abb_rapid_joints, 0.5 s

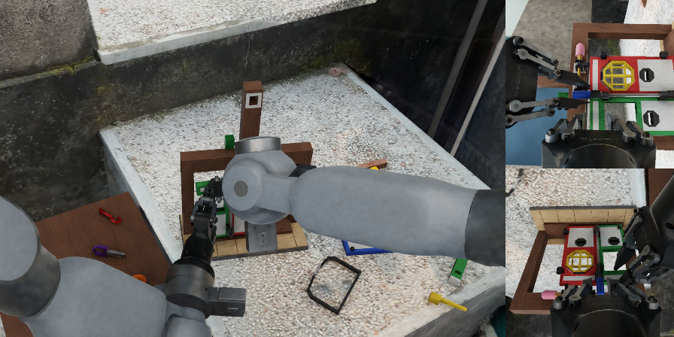R joints -121 -70 85 93 -24 13 -47, 659 -54 185, 68 8 -73, -12 99 -1, 23. L joints 136 84 -64 -102 -82 33 -72, 669 -19 167, 98 -19 -1, -1 -1 -100, 36. Camera 2 3 869, 71 -10 -69, -7 -100 7
T_ROB_R: MoveAbsJ [-121.4,-69.6,84.9,93.3,-24.1,13.4,-46.6], vmax, fine, tool0;
T_ROB_R: g_MoveTo 23.3;
T_ROB_L: MoveAbsJ [136.1,83.7,-64.3,-101.8,-81.8,33.1,-72.4], vmax, fine, tool0;
T_ROB_L: g_MoveTo 35.7;

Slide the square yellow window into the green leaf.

T_ROB_R: MoveAbsJ [-120.5,-69.0,85.3,94.3,-23.9,13.2,-46.9], vmax, fine, tool0;
T_ROB_R: g_MoveTo 23.9;
T_ROB_L: MoveAbsJ [136.0,83.6,-64.4,-102.2,-82.0,33.2,-72.5], vmax, fine, tool0;
T_ROB_L: g_MoveTo 35.9;
